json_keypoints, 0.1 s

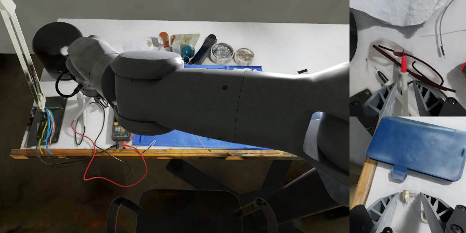R 164 -135 15, -5 41 -91, 100 -4 -7, 33. L 433 602 22, 21 24 -95, -64 -70 -32, 24. Camera -69 440 762, 45 -11 -89, -23 -97 0
{"right": {"points": [170.4, -184.3, 124.7, 137.5, -134.4, 17.3, 190.5, -136.3, 13.4]}, "left": {"points": [407.3, 573.2, 135.4, 418.6, 586.2, 14.6, 447.0, 617.3, 28.8]}}

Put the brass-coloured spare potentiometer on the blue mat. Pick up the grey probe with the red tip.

{"right": {"points": [170.3, -184.2, 124.5, 137.6, -134.2, 17.1, 190.3, -136.1, 13.2]}, "left": {"points": [407.5, 573.4, 135.4, 419.0, 586.6, 14.7, 447.1, 617.4, 28.7]}}
